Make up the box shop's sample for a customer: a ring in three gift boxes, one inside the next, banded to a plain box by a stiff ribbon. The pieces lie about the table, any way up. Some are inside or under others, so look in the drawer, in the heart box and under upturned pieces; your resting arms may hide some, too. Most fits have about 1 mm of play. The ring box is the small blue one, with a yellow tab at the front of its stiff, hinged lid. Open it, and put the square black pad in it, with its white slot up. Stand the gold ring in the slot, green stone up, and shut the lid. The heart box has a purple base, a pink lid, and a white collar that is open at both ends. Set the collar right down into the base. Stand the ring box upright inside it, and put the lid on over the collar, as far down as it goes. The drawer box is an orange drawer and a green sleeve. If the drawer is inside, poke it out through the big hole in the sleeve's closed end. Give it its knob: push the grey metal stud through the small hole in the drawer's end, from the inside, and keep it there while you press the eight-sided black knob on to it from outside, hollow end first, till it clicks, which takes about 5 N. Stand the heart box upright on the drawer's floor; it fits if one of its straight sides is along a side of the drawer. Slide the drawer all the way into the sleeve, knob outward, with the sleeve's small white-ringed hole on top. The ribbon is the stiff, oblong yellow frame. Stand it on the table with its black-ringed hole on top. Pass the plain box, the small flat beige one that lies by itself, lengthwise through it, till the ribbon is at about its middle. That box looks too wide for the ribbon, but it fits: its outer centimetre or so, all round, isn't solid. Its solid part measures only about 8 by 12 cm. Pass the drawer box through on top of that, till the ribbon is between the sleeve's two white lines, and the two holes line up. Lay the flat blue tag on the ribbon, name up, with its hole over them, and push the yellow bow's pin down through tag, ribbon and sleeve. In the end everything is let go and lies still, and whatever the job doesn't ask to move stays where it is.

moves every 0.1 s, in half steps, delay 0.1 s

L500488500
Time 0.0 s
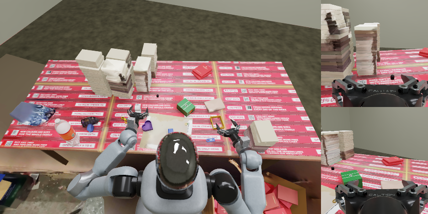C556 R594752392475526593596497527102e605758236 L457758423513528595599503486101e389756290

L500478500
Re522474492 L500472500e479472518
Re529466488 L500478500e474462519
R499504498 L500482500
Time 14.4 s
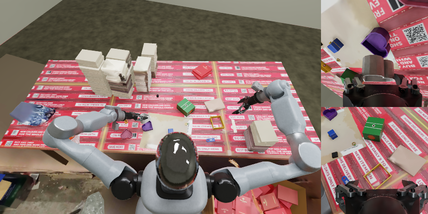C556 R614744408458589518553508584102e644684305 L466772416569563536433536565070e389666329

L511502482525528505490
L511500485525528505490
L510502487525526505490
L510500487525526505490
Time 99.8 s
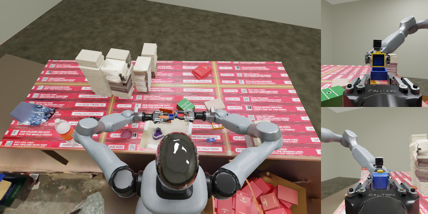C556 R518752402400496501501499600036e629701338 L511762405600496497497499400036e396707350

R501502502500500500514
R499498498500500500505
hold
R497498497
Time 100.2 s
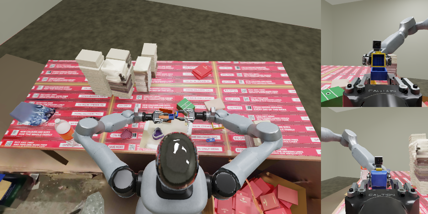C556 R519753403400497501501499600050e629701338 L511762405600495497497499400036e396707350

hold
hold
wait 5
R513500500
R527500501
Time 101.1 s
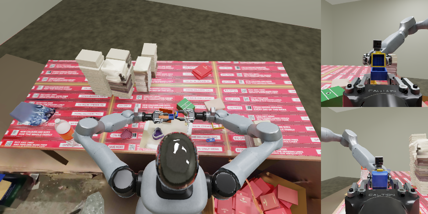C556 R519753402400496501501499600050e630701338 L511762405600495497497499400036e396707349

R549518495498504494500
R561534488495508488500e536512446 Le491514489
R542524488498506491500e529516454 Le490518488
R524528485498508488500
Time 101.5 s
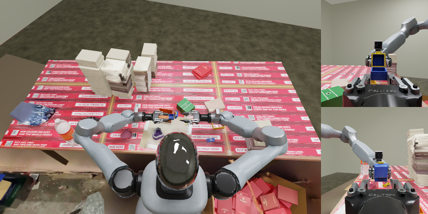C556 R529757400400502504504500600050e635702331 L511762405600496497497499400036e395708349

R518548472496510480500
R522544471496510483500
R519544470496508483500
R521552469495510478500
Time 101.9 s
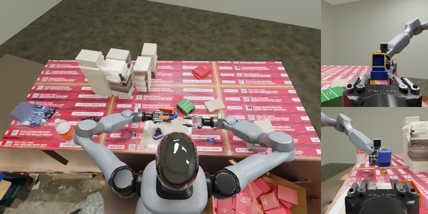C556 R532765396402514510510501599050e639701323 L511762405600495497497499400036e394709348

R519546470494510481500e521502451
R517544470494510481500e519504452 Le494510492
R518552469496510480500 Le494512492
R517544470497508481500
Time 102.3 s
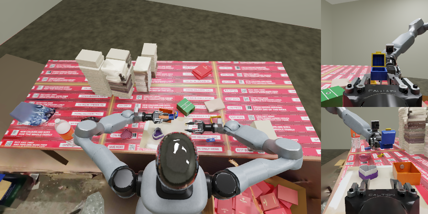C556 R537776391406530517519502598050e642700315 L511762405600496497497499400036e394710348

R515538474497508484500
R513532478497508487500
R512532477497506487500
R510524484498504488500
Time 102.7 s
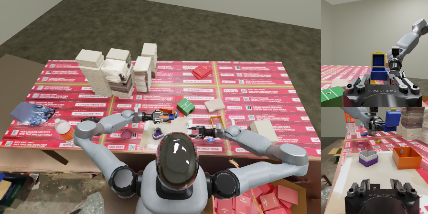C556 R540785386411541522525502597050e644699308 L511762405600495497497499400036e394711347

R508518488498504491500
R505512493
R503510492499502496500
R505512493
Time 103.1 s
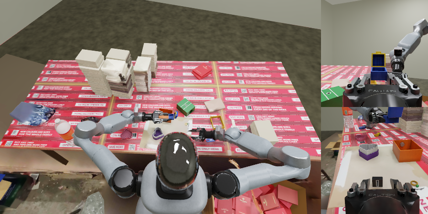C556 R542788384414546523527502596050e645699305 L511762405600495497497499400036e394711347

R505512490499504496500
R506514492498504494500
R505514490
R505508496500502497500
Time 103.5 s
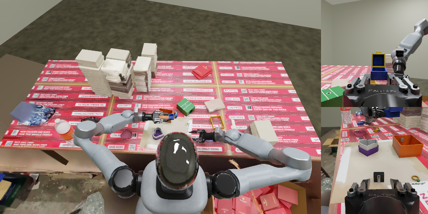C556 R542790382416549525529502596050e645699304 L511762405600495497497499400036e394711347

R503506497
R500504497
hold
hold
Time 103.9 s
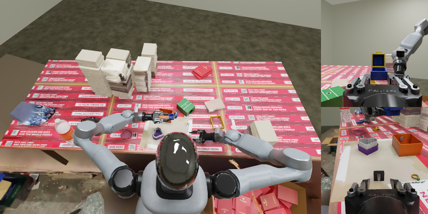C556 R543791382417549525530501595050e645699304 L511762405600495497497499400036e394711347

R488510502499498498500
R478514505
R475514508
R482512507500498500500
R485510505
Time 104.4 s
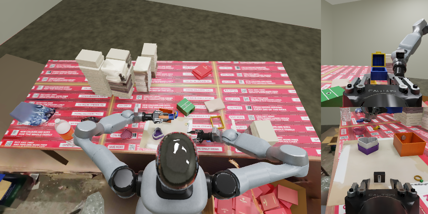C556 R539793383417550524529501596050e644700308 L511762405600495497497499400036e394711347

R491506505
R491504505
R490506506
R487506506
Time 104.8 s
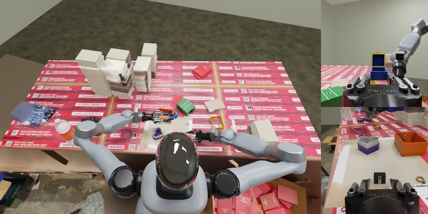C556 R536795384417550524528501596050e643700311 L511762405600495497497499400036e394711347

R488506505
R493504504
hold
hold
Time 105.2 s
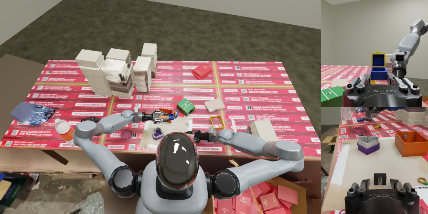C556 R535796384417550524528501596050e643700313 L511762405600495497497499400036e394711347

hold
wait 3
R501500502500500500460
R500500500500500500460
R500500500500500500461
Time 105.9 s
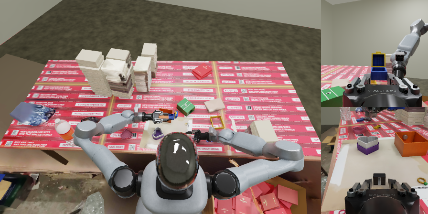C556 R535796385417550524528501596034e643701314 L511762405600495497497499400036e394711347

R499500498500500500473
R499500498500500500472
R499500498500498500472
hold
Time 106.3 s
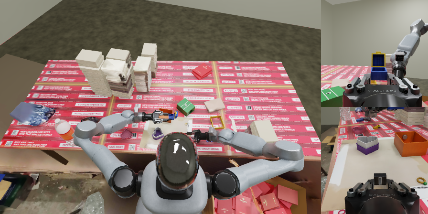C556 R535796385417550524528501596029e643701314 L511762405600495497497499400036e394711347

hold
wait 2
R500488500 L495500494501494502490
R500476500 L490500488500488503490
R498454504500498494490 L482502476495480504490
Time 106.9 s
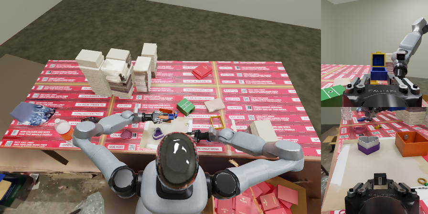C556 R535795384417550523527501596029e643700313 L510763405600497501501499400036e392710345

R495442504501496489490 L480504467494472505490
R487440509503490482490 L486514468491466508490
R484456509504484473490 L497520471492466509490
R482462513504480468490 L506522479493468511490
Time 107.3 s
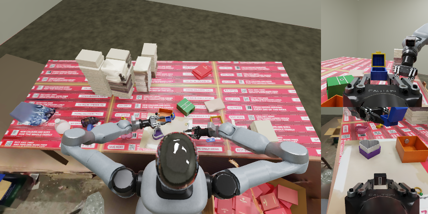C556 R535786385422560519523499597029e643696312 L505766401597503524524496403036e383706334

R482466513504480468490 L508526491495468512490
R480468514506480466490 L514528498496468514490
R482472513504480465490 L517532501495468515490
R482472513503480466490 L524538503493468514490
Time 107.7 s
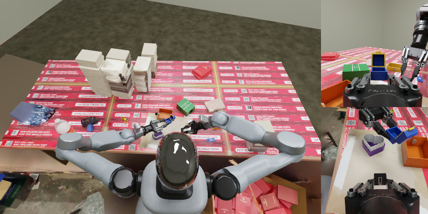C556 R532781387437577510508494599029e638688322 L505772401586514548549497413036e381706330

R486474514503480466490 L529542507493470514490
R487476516504482465490 L529538507495476512490e538504560
R487476516504482465490 L525530508496480511490e542498562
R487478516503480466490e416418559 L515516503497490505490
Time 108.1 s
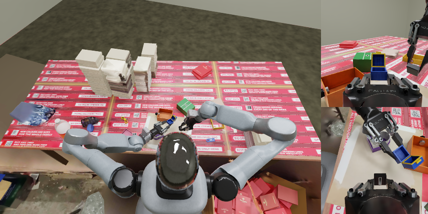C556 R529776389457590504492492599029e627676335 L508781404572525565567500426036e385707337

R489480518503482466490e404410553 L510506497
R493482519503482463490
R494484518503482463490 Le510486515
R491484521504482465490 Le511484517
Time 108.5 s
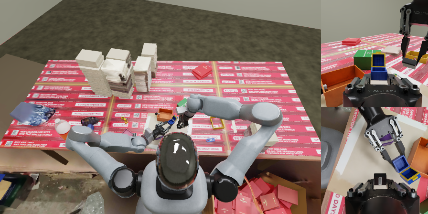C556 R526773392481598500477495597029e608661346 L510782404570526567569500428036e388707341

R491484521504482465490e379426522
R488482523505478469490e374430513
R488478529508476469490
R488482532507474471490
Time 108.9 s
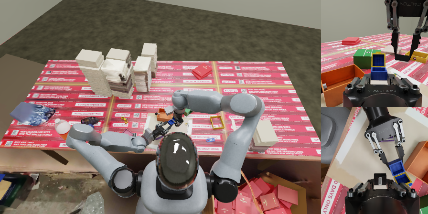C556 R524769395504600502461500592029e585649351 L510782403570527567569500428036e389706342

R482486528507472471490
R483490530508474472490
R482492528506474474490
R485496529506474474490e441518517
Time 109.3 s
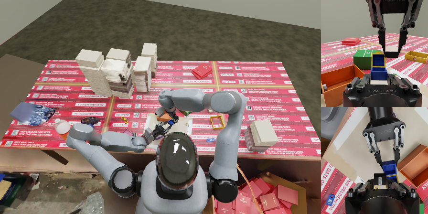C556 R520767400523597509444506583029e567646353 L510782403570526567569500428036e389705343

R485500529508476475490e472542532 Le506494508
R485506513502486487490 Le506494508
R487512503500492494490
R495512507500494494490
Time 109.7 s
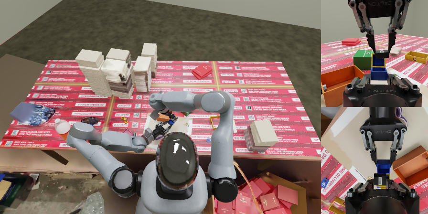C556 R518767405535592517434512574029e559651357 L510782404570526567569500428036e390704343

R493518498499496496490
R494514500500496497490
R494512500
R497514497
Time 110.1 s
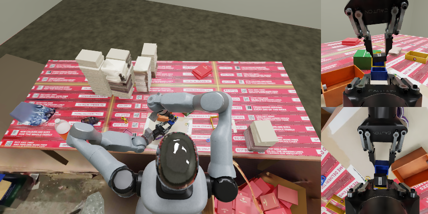C556 R517770406537591518432514572029e559656360 L510782404570526567569500428036e390704343

R497514497
R499508498
hold
hold
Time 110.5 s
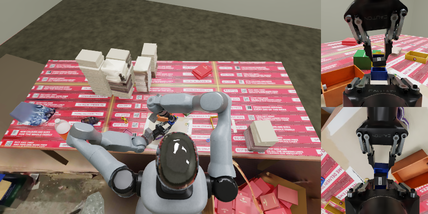C556 R516771405537591518432514572029e559657361 L510782404570526567569500428036e390704343

hold
R499506498498502501490
R497514497497502503490
R499512498
R500508500
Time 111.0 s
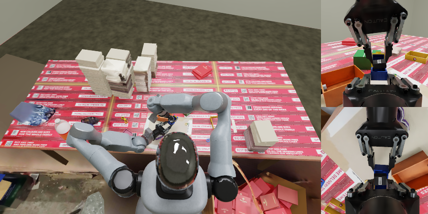C556 R516773405537591517432514572029e559658362 L510782404570526567569500428036e390704343

R498506501
R496504501
R494502502
R493502501501502510490
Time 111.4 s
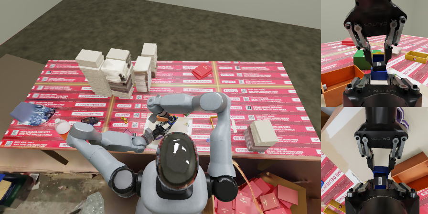C556 R515774405537592517432514572029e560660362 L510782404570526567569500428036e390704343

R497506500501504517490
R502506499500504521490
R503506497499502524490
R503504497500502516490
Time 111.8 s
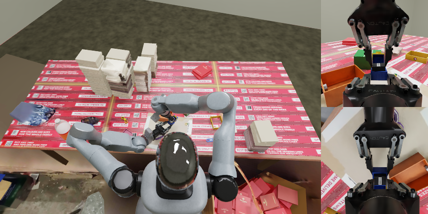C556 R515775405526595517432506574029e568661362 L510782404570526567569500428036e390704343

R502502496
hold
hold
hold
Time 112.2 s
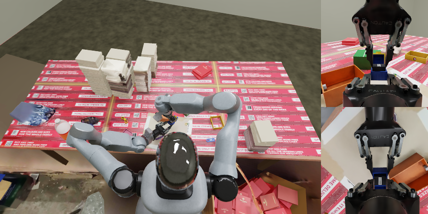C556 R515775405522596516433503574029e573661362 L510782404570526567569500428036e390704343

R500500500500500500514
R500500500500500500506
hold
hold
hold
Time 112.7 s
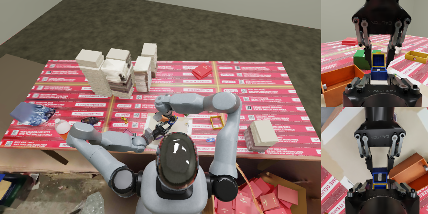C556 R515775405522596517433502574034e573661362 L510782404570526567569500428036e390704343

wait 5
R497490497
R493478495
R492458494498500501500 L492498499
R491444492498502504500 L484494500
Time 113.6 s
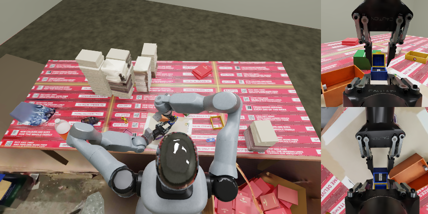C556 R515773404522596516433503574034e574660361 L510782404570526567569500428036e389704342

R504464499496506514500 L459484501
R518490506494510521500 L439478502
R522506505493510516500 L440484504
R524516503490512522500e562518489 L454486502
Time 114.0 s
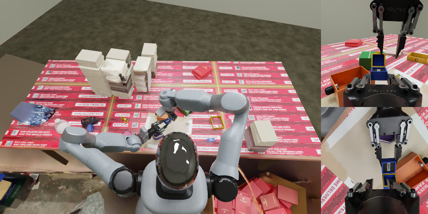C556 R516767403513598512436499577034e582659359 L502778404570526566569500427036e384701335

R536526506486516530500e582530485 L456486504
R560536515486520530500 L468488509
R566540512484522527500 L475502511501494502490
R571540516484524527500 L476510515500492503490
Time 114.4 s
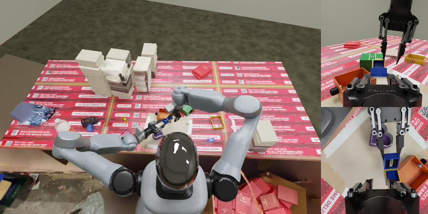C556 R518771403489599502443492582035e597666356 L499775402573525564566500425036e380699328

R579542525485524526500 L472512519498490501490
R588544530487526524500 L468512522498488501490
R602548537485528523500 L467512523498488501490
R616554541485528523500 L468512522497488503490
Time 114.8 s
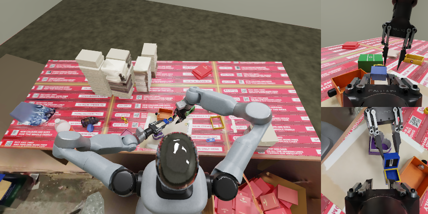C556 R519775401464593491454490588036e610676352 L500774401573525563565500424037e380699328

R632562548487528522500 L467512523497490503490
R634558546492522506500 L468510522500490503490
R634552546499516493500 L468510522501490502490
R606540536494518508500 L482508510498496501469
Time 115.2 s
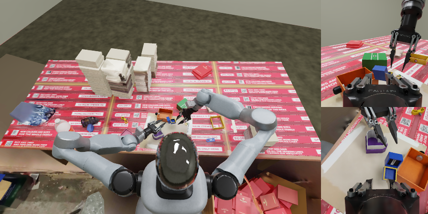C556 R531781406451587490466492594035e619686348 L496775403570526566569500427021e380699328

R528522508489512528500 L499504498498500501489
R547532512485518531500 L498504501
R500500500500500500500 L500500500
R500500500500500500500 L500500500
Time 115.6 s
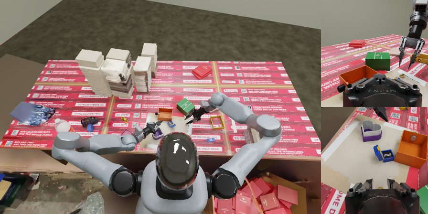C556 R542788408441580489476496597034e625693343 L495776404570526567569501428000e379699327

R486488499499498508500
R525518502496506501500
R504502502
hold
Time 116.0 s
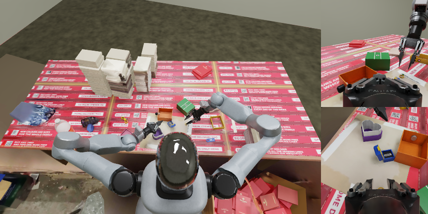C556 R540787408438578488475495597034e625693343 L495776404570526567569501428000e379699327

hold
R497494500500506500522
R494492500500510500522
R488486495499520498516
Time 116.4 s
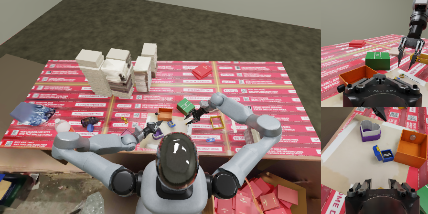C556 R539786408438578490478495597046e626693342 L495776404570526567569501428000e379699327

R484482493496530498500
R477480488496532498500
R476484487497534497500
R473486484497534497500
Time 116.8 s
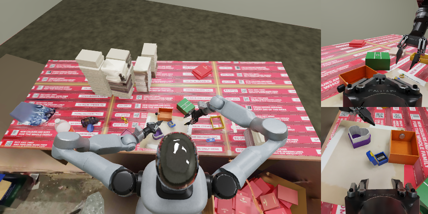C556 R536784407439579502501498600056e630691337 L495776404570526567569501428000e379699327

R474488482496534498500
R473488484496534498500
R474490485497534497500
R473492484497532497500
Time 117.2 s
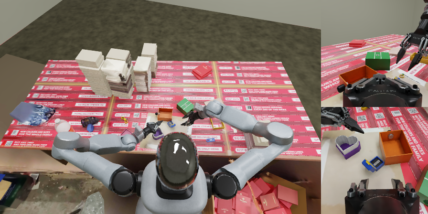C556 R531781406443581516528500596056e633691333 L495776404570526567569501428000e379699327

R474496482496534498500e497482503
R474496485496534498500e489474509
R476498484496532495500
R476500484496532495500
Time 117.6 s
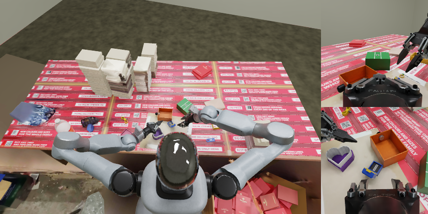C556 R526780404451582528553502585056e632689333 L495776404569526567569501428000e379699327

R473502484496532495500e473476530
R471504485496534495500e463464540
R478502487499530496500
R485502489499518498500
